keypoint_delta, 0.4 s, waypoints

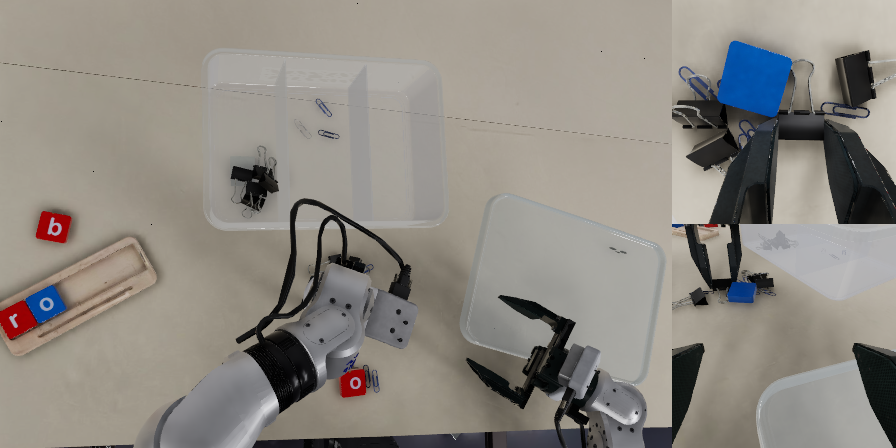R 355 645 -51, -84 20 51, 52 -1 85, 82. L 173 687 -21, 26 96 -10, -34 0 -94, 24. Camera 700, 25 96 11, 97 -25 0

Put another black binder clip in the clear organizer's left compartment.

R500500500 L496467502507501522491501478
